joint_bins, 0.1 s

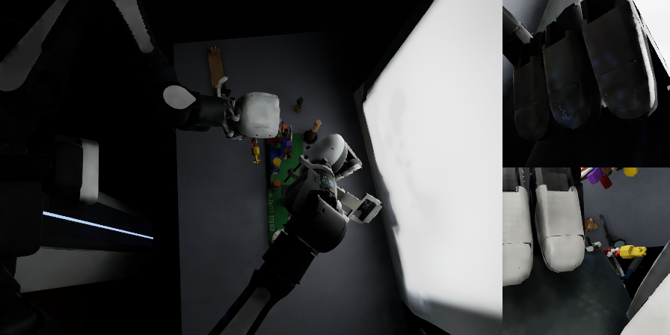R joints 10 -90 89 21 -51 -142, 559 -21 272, 21 -31 -93, -17 -94 28, 90, tips 27 132 70, 31 13 79, 22 72 5, 35 72 -11, 51 70 -24. L joints 2 -58 32 67 71 -1, 395 160 213, -1 -31 -95, 100 -3 0, 10, tips 38 -89 69, 36 -52 70, 19 -71 12, 34 -70 -2, 41 -78 -26. Camera 358 -130 866, 3 29 -96, 99 -11 0

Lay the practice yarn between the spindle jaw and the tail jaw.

134 127 136 118 112 119 253 128 128 128 128 128 128 128 128 128 128 128 128 128 128 128 130 108 145 130 129 126 0 128 128 128 128 128 128 128 128 128 128 128 128 128 128 128
